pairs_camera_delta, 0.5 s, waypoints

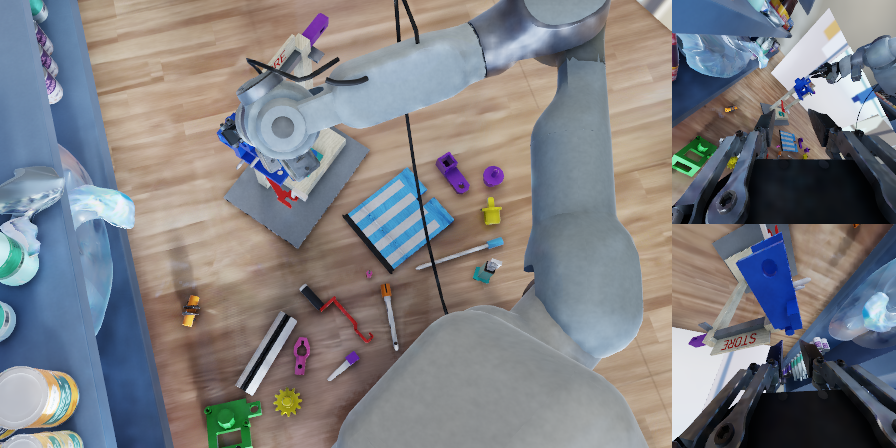R -164 -170 1073, -35 -15 93, -77 61 -19, 25. L -151 334 927, -19 -85 50, 62 -50 -61, 47. Camera 1433, 0 -27 -96

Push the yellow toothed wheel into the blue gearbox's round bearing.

R: position x=+0 y=+0 z=+0 grip=-1 | L: position x=+10 y=+42 z=+0 rotation rx=-16.5 ry=-8.6 rz=+11.6 grip=+1
